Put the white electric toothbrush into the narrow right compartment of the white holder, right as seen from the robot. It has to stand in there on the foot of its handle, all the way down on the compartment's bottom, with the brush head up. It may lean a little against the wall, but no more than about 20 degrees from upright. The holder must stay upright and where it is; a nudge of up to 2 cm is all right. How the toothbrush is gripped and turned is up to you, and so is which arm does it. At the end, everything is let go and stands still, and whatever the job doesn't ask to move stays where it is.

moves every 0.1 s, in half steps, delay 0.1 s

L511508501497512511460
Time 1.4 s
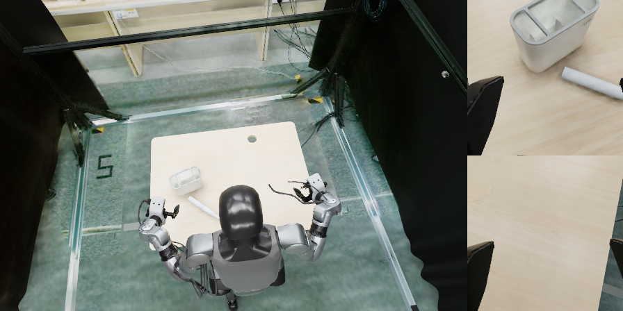C563 R566765351462560570588502547082e563752283 L428767332521560577597497476082e446755267

L519516500494524523460
L528520502490532530473
L526518503492534534492
L526518504492536534500e478480484
L526520503492536534500e476478484
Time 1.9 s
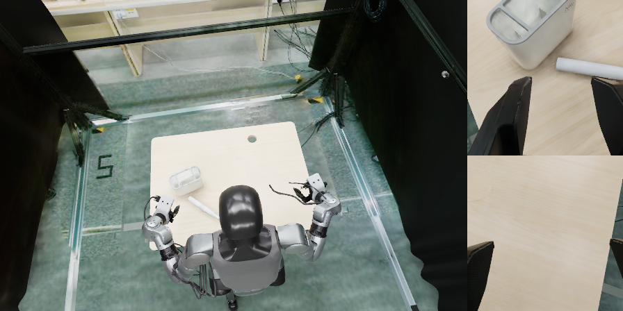C563 R566765351462560570588502547082e563752283 L433771332525568569590510457041e445754265

L530520503491536532500
L533520505492534530500
L526520504493534531500
L526520503492534534500
L525520501492534534500
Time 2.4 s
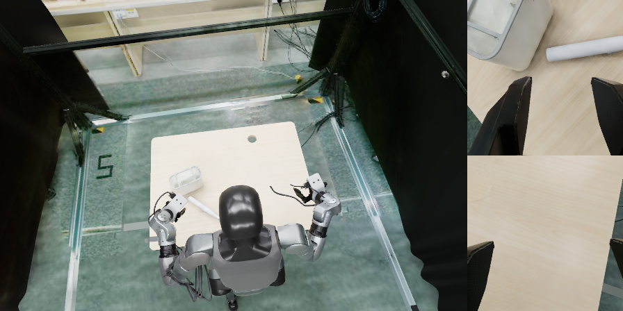C563 R566765351462560570588502547082e563752283 L440777333525579556568527432041e440749264

L525520501492534534500
L525520501491534532500
L524520503491534532500
L525520505493534533500
L524520503493534533500
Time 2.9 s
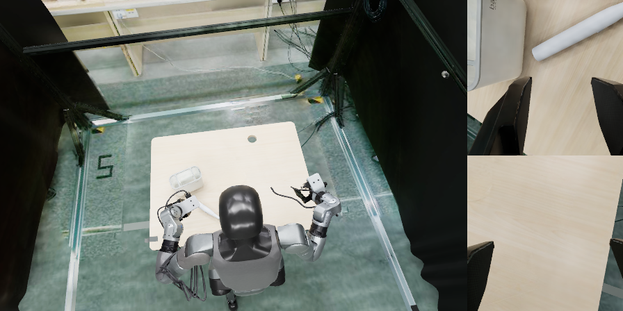C563 R566765351462560570588502547082e563752283 L446782333518588544541534415041e436747267

L525520501493534533500
L523520501491534532500
L523522501491534532500
L521522502492532534500
L521524500490532535500
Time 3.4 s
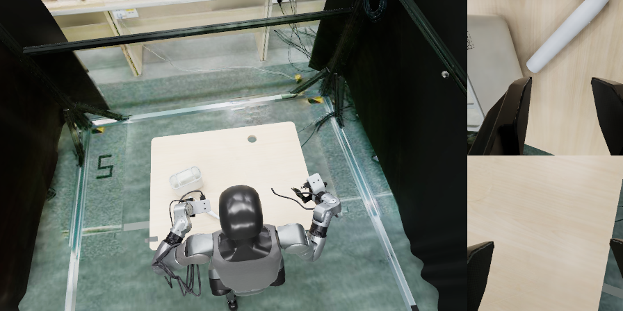C563 R566765351462560570588502547082e563752283 L452786333508593535508534406041e433746275

L521522500490532535500
L520522498490534535500
L518522499492532534500
L521522500492534534500e506502546
L521522502492534534500e508502548
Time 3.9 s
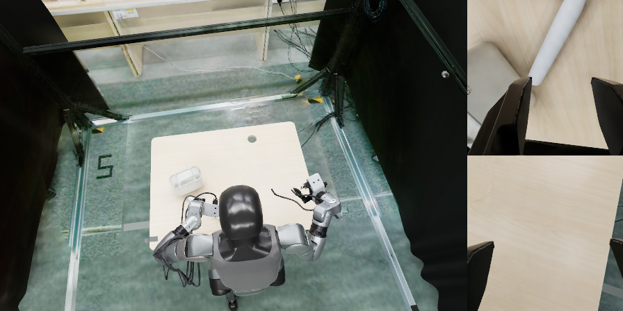C563 R566765351462560570588502547082e563752283 L458791333493596528476525406041e434747284

L518520499491532532500
L516520497492526528500
L513514500494522523500
L506506505498514515500
L504502507500512513500
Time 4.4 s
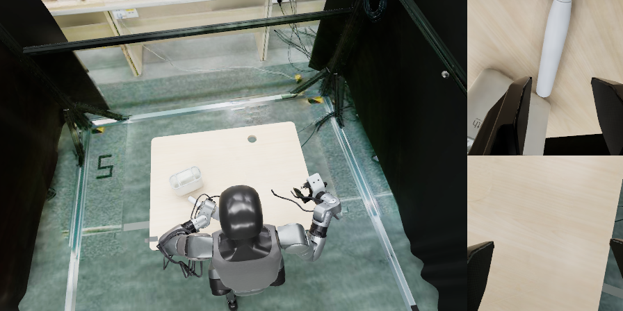C563 R566765351462560570588502547082e563752283 L462795333481595524455514412041e437748291

L507502508500512513500e504494528
L511504509500516515500e506494532
L509508503498514515500
L506508500498512513500
L502500508502506508500
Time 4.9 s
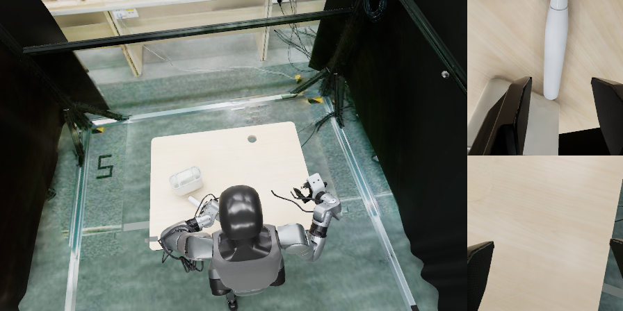C563 R566765351462560570588502547082e563752283 L464797332475594524444506417041e438748295

L499496509
L501494510
L501494510
L500494508
L500494506
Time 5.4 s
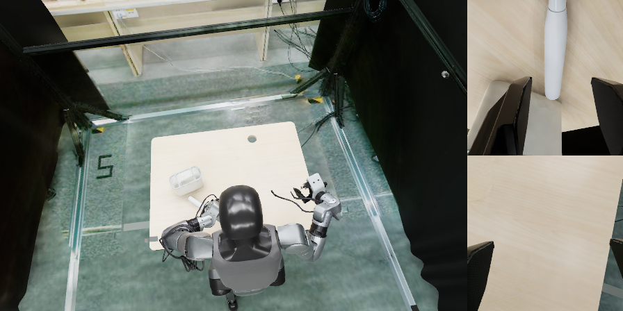C563 R566765351462560570588502547082e563752283 L464797333473593525443506418041e439749296

L499496504
L501498504
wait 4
L497530505
L496560507500498500500
L492568502
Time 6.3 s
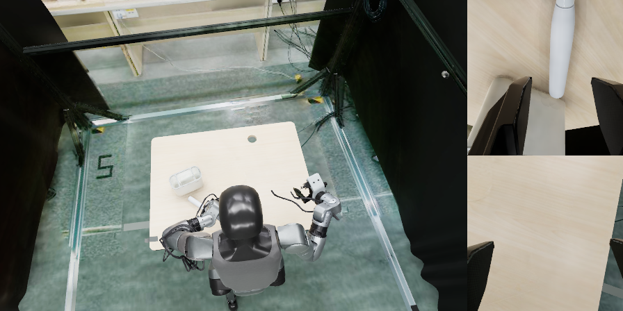C563 R566765351462560570588502547082e563752283 L464800335473592528444508418041e440750296

L491570499494496502500
L491572499
L495564497
L494550494
L496532493
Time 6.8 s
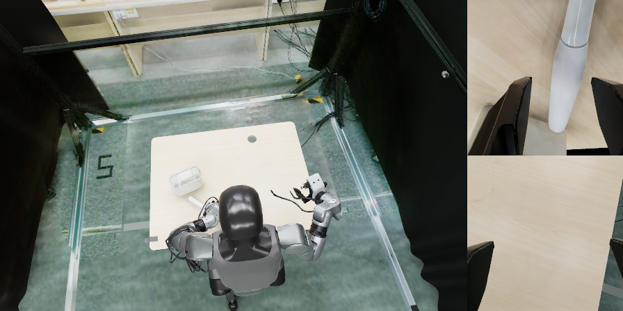C563 R566765351462560570588502547082e563752283 L463812337472592527445508417041e445753295

L497522490
L499514490
L501510491
L501508491497500497469
L501506491497500497469
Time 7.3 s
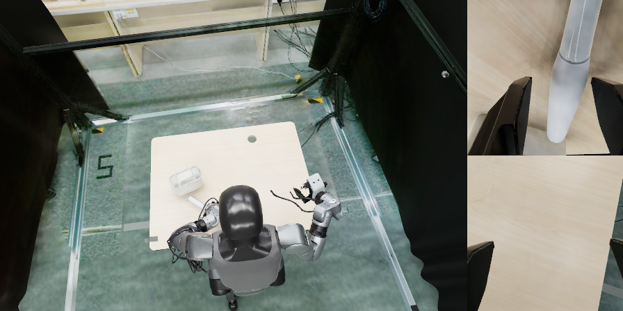C563 R566765351462560570588502547082e563752283 L463815337472592527445507417035e446754295

L501506489496500499483
L500504492496500499489
L500504492496500499488
L500504494498500499488
L500466494501488489490
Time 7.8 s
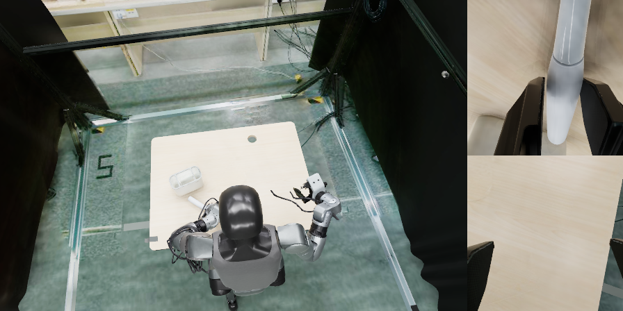C563 R566765351462560570588502547082e563752283 L463815337473592527445508417023e445753295

L501426496506478477490
L502398508512470469490
L508388520517468466490
L507394523517468466490
L503396524517468466490
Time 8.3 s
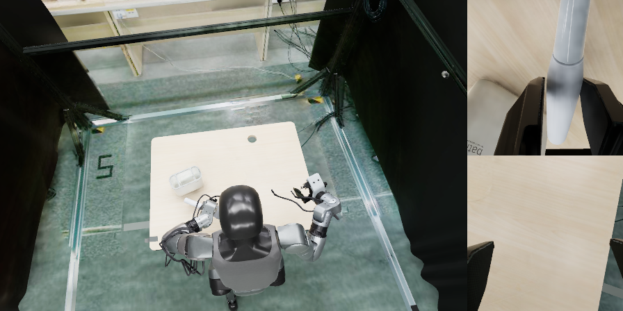C563 R566765351462560570588502547082e563752283 L463797336486596525465519408023e438748293

L499400525515466466490e472464511
L496400526515466466490e474462516
L496402526515466466490
L499404523515468466490
L496404528515466468490
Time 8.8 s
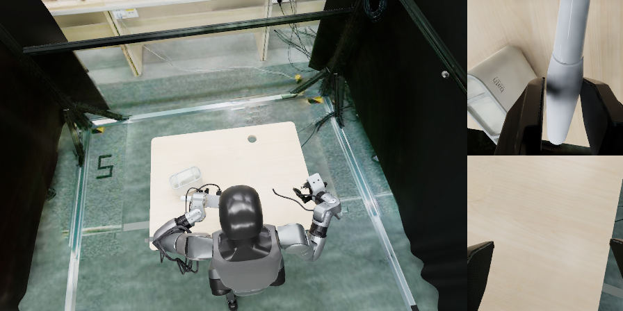C563 R566765351462560570588502547082e563752283 L462779339501595530491530405023e433742294

L492406530515466468490e485464519
L490418528515466468490e484464517
L489428526515466468490
L494442527515466468490
L489444533517464468490
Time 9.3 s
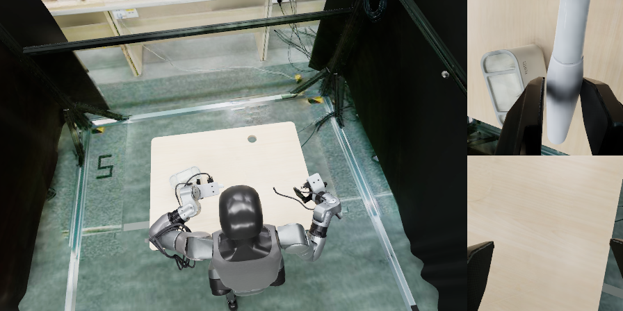C563 R566765351462560570588502547082e563752283 L462763343516591539522535409023e431737296

L489456533515464468490
L485462534515464468490e502502501
L483476532516464470490e504508499
L485482532515464468490
L485486532514466471490
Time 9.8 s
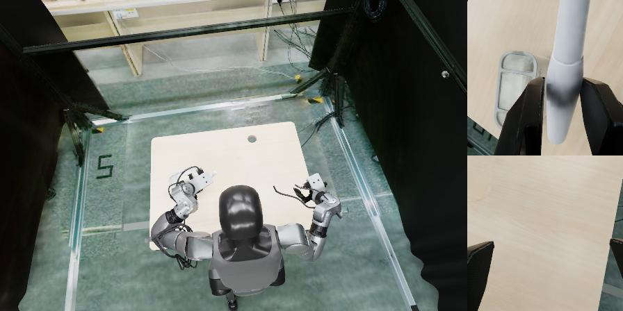C563 R566765351462560570588502547082e563752283 L461757349526582551552532421023e432739297

L482486531514470477490
L480488525513474481490
L482488524512476484490
L482488524512474484490
L480488525512474484490
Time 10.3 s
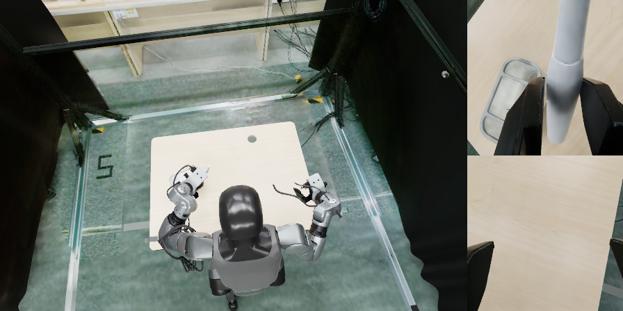C563 R566765351462560570588502547082e563752283 L461757353531574560570525433023e436745296

L481490520509478489490
L481490514507486496490
L484490509507492502490
L488490508507494502490
L490490507505494503490
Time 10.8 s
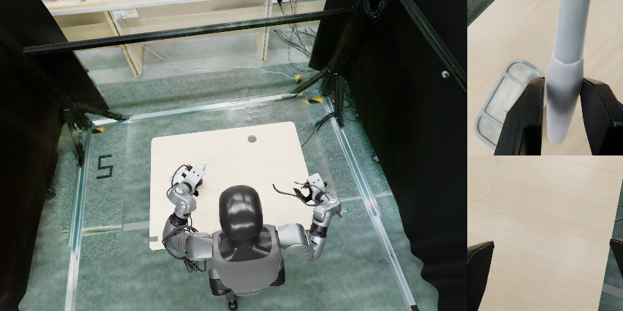C563 R566765351462560570588502547082e563752283 L459757355531570564577521440023e439748296

L490490507505494503490
L491492505
L495496504
L497496503
hold
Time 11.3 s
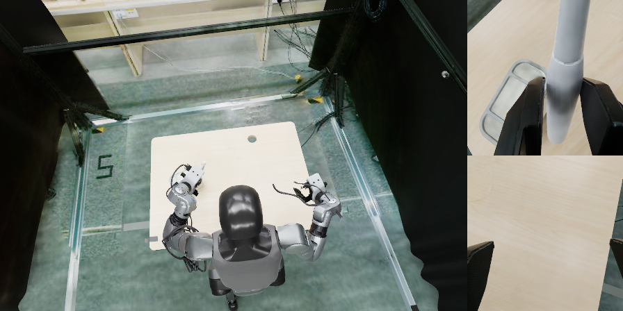C563 R566765351462560570588502547082e563752283 L458756356529569566579522442023e439748297

hold
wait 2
L497500530503502497490
L493500559504502493490
L495502564503502491490
L495506560503502491490
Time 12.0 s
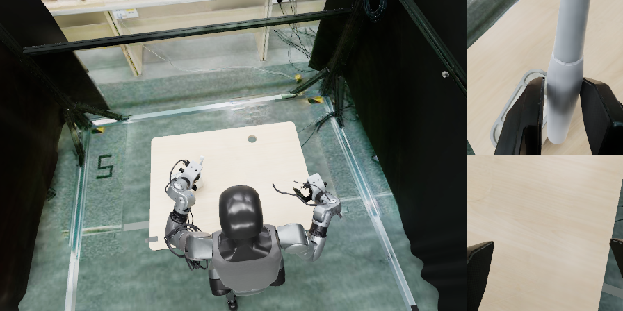C563 R566765351462560570588502547082e563752283 L456755363529567569580523444023e441748299

L498506555503504491490
L501504552503504491490
L503504543501504491490
L508504525500504494490
L512506517501504496490
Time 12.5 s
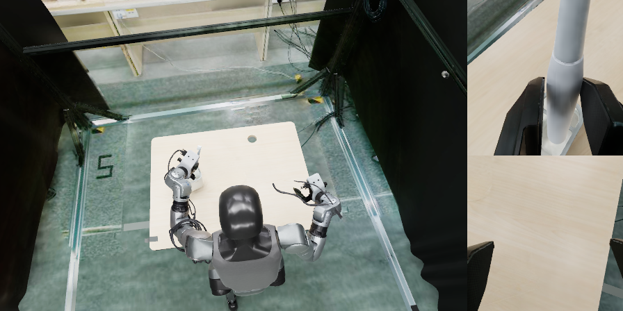C563 R566765351462560570588502547082e563752283 L454756374532564570581521445023e444748305

L518508518501504496490
L518508519501506496490
L517506516501506498490
L519506513501506498490
L521506513501506498490
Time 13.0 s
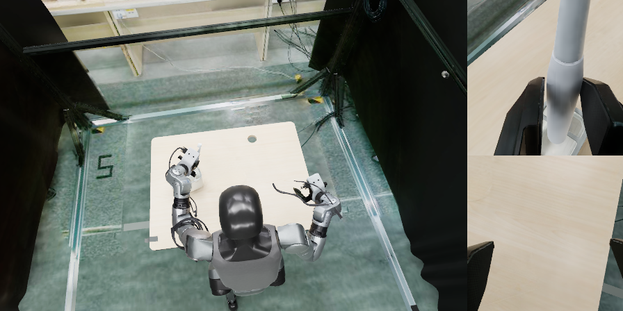C563 R566765351462560570588502547082e563752283 L455758377532564570581520445023e446747307

L519506515501504496490
L519504513501504496490
L519500507501506498490
L516498504501506498490
L517496501501506498490
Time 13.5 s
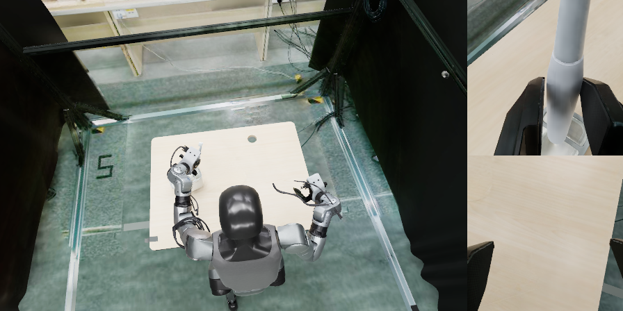C563 R566765351462560570588502547082e563752283 L456760380532563570581520445023e447747308

L515496502
L515494502501504498490
L515494502501504498490
L513496500
L508498500
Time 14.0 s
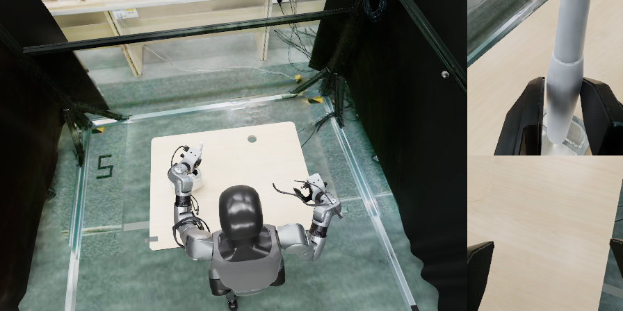C563 R566765351462560570588502547082e563752283 L457759380534563570580519444023e448747308

L504498501
hold
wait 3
L504508501
L507516502
L507520502
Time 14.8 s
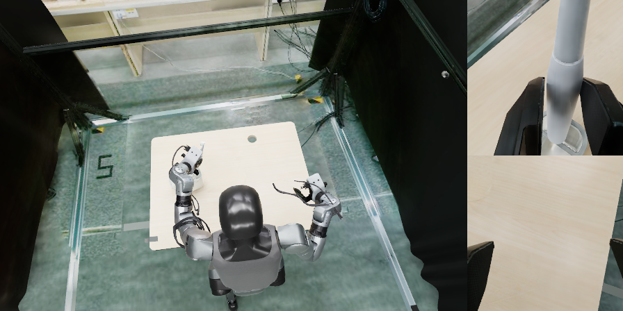C563 R566765351462560570588502547082e563752283 L458759380534562570580519444023e448748309

L502520501
L507514502
L511510503
L507508502501500498490
L498506501502500493490
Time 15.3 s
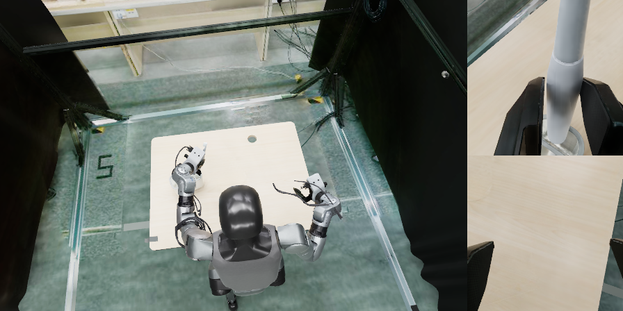C563 R566765351462560570588502547082e563752283 L460762381535562570580519444023e450749308

L488504493508500485490
L480504489508500479490
L485502492507500483490
L486500496509502487490
L486506494507500488490
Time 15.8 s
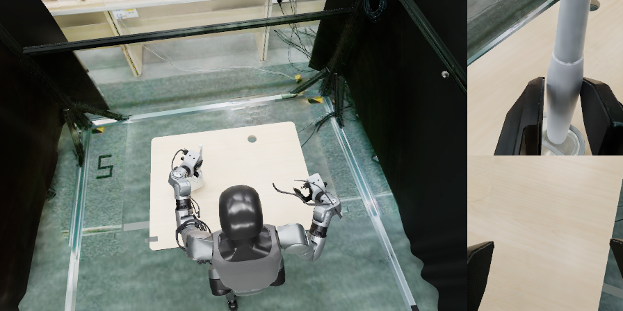C563 R566765351462560570588502547082e563752283 L457763380540554574582514445023e449751305

L487508491505500488490
L487506491505500488490
L487506491505502488490
L487506491505502488490
L490506495503500491490
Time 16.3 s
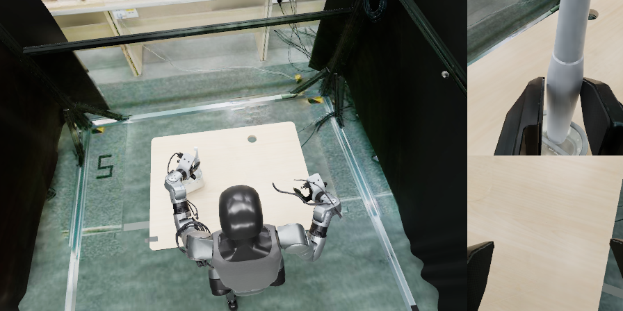C563 R566765351462560570588502547082e563752283 L455764379544548576583509446023e449752303

L494504495
L497504497
L499504496
L501504496
L501504496
hold
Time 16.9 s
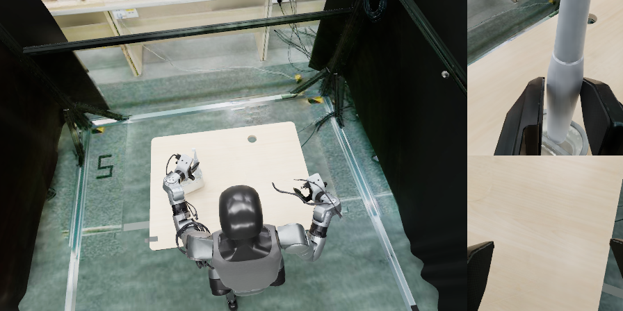C563 R566765351462560570588502547082e563752283 L454764378545546576584507446023e449753301

hold
hold
L491528497505500490490
L481554491511500480490
L481558491511500480490
L489558497507500489490
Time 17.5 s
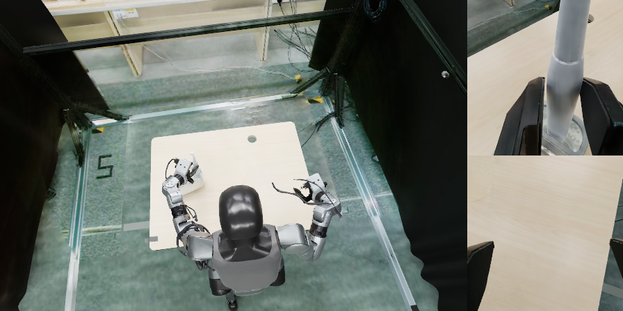C563 R566765351462560570588502547082e563752283 L452771377549541577584503445023e450754300

L499566502
L502570501
L502554501
L500544500
L500530500
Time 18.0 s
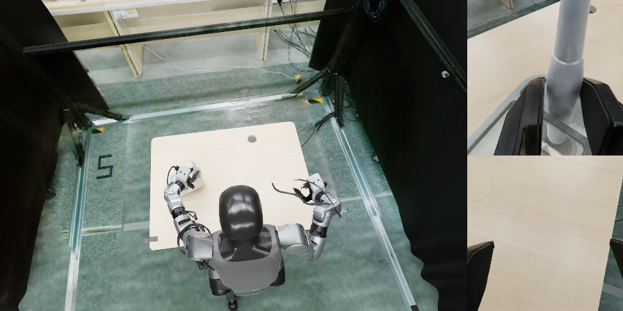C563 R566765351462560570588502547082e563752283 L452783376550537578584500446023e450754300

L498520501
L498512499497500505522
L497512497497500503522
L499510496497500503515
L499508498
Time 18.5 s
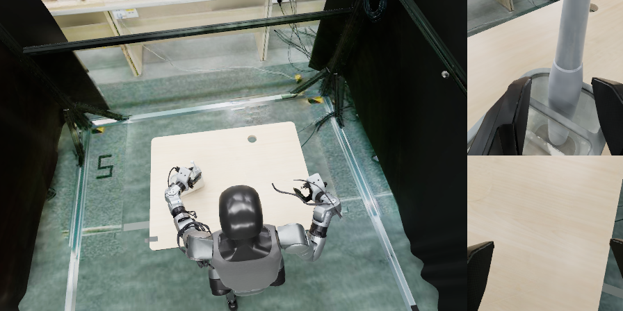C563 R566765351462560570588502547082e563752283 L452786377550536579584501446044e450753302

L499506498
L499506498
L499504498
L483484472498500501507
L464460444498500501506
L454438430
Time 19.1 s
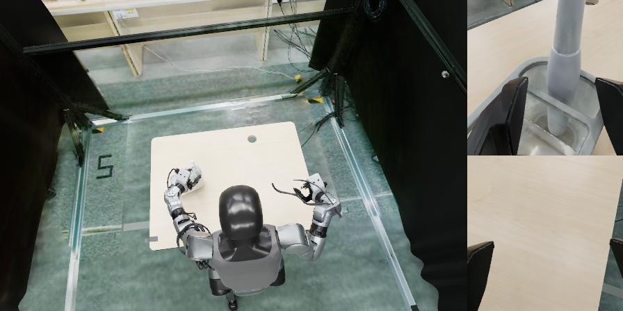C563 R566765351462560570588502547082e563752283 L448786371549540577584501446050e449754298

L453422435506500498500
L473444460505500496500
L489468485505500496500
L499488498
L498496499
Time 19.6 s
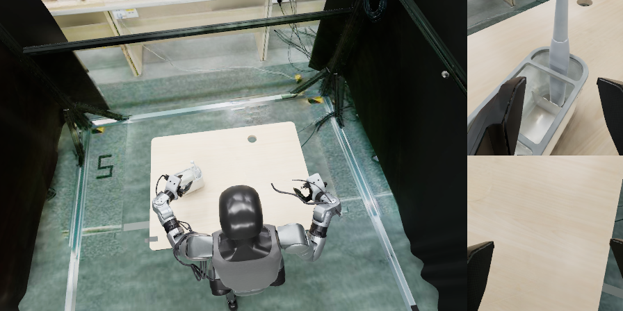C563 R566765351462560570588502547082e563752283 L443777363549539578584503445050e446756288

L498496499
L498498499
hold
hold
hold
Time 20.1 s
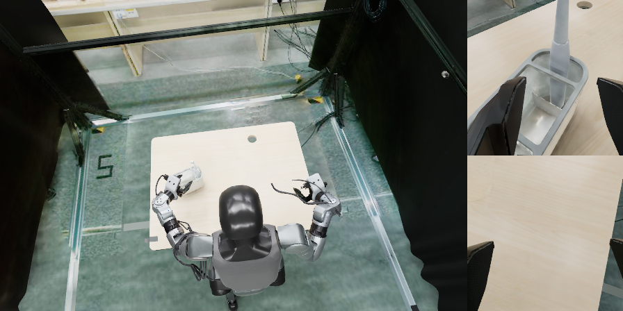C563 R566765351462560570588502547082e563752283 L443776363550538578584502446050e446756288

hold
hold
hold
hold
hold
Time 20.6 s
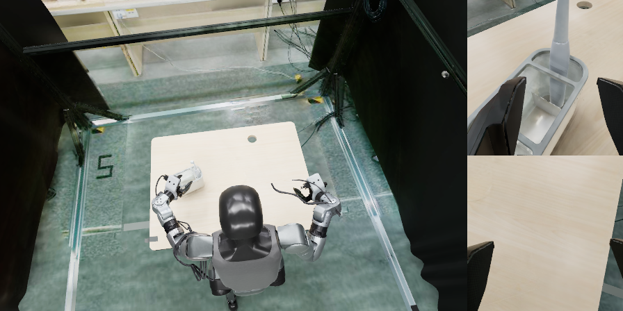C563 R566765351462560570588502547082e563752283 L443776363550538578584502446050e446756288

hold
hold
hold
hold
hold
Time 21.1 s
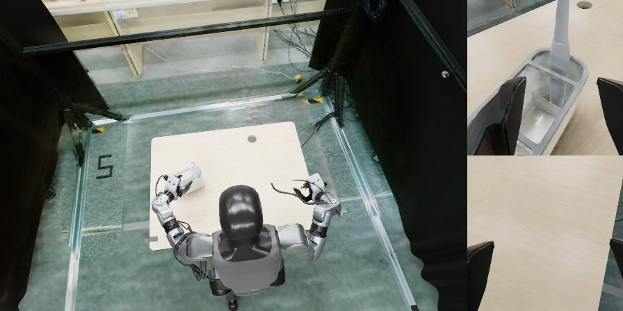C563 R566765351462560570588502547082e563752283 L443776363550538578584502446050e446756288

hold
hold
hold
hold
hold
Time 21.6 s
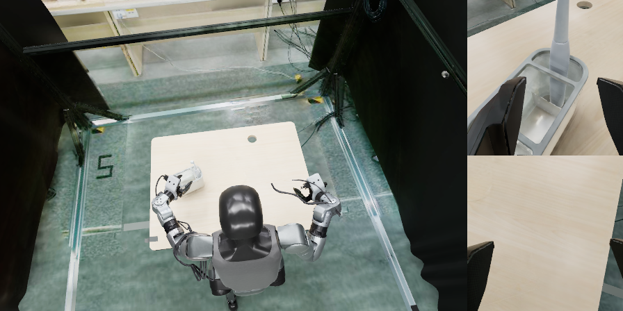C563 R566765351462560570588502547082e563752283 L443776363550538578584502446050e446756288

done
